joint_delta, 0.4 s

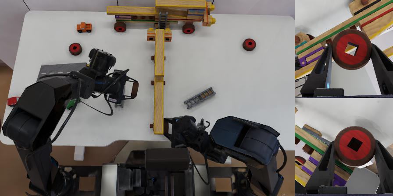R joints 58 119 -16 -57 -4 138, 197 -37 40, 43 54 -72, -86 1 -50, 51. L joints -26 112 -56 2 -32 -106, 310 79 125, 14 -68 -72, 91 -19 36, 51. Camera -1 33 954, 32 0 -95, 0 -100 0

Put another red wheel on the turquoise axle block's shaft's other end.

R500500500500500500458 L489531539513432392459
